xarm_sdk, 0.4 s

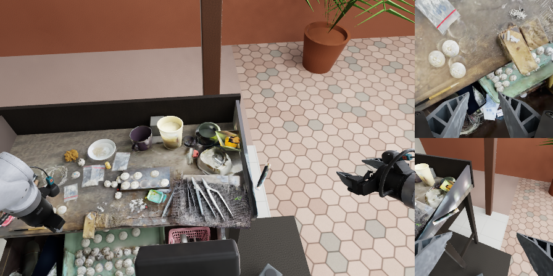R 351 -404 200, 76 30 -58, 36 -93 -2, 82. L 315 385 54, 2 0 -100, -48 -88 -1, 37. Camera -37 -15 822, 64 -4 -77, -7 -100 -1
right.set_servo_cartesian([351.3, -403.9, 200.4, -178.4, -54.8, 19.6])
right.set_gripper_position(846)
left.set_servo_cartesian([315.1, 385.4, 53.9, -179.6, -1.2, -28.7])
left.set_gripper_position(385)

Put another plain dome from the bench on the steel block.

left.set_servo_cartesian([360.6, 412.9, 46.5, -180.0, -0.2, -19.7])
left.set_gripper_position(392)
